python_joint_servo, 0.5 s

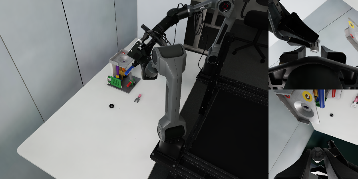R joints 14 86 -54 72 43 52, 337 -82 282, 39 77 -51, -89 17 -43, 25. L joints -42 105 -43 8 -59 -59, 337 -53 291, 64 -77 3, 46 36 -81, 34. Camera -106 758 851, 37 -63 -69, -86 -51 0
right.servo_j([0.244, 1.494, -0.945, 1.248, 0.753, 0.909])
right.gripper.move(0.025)
left.servo_j([-0.728, 1.832, -0.755, 0.137, -1.028, -1.026])
left.gripper.move(0.034)

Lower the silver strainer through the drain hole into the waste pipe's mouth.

right.servo_j([0.244, 1.495, -0.946, 1.248, 0.754, 0.911])
right.gripper.move(0.000)
left.servo_j([-0.729, 1.841, -0.773, 0.144, -1.013, -1.036])
left.gripper.move(0.000)
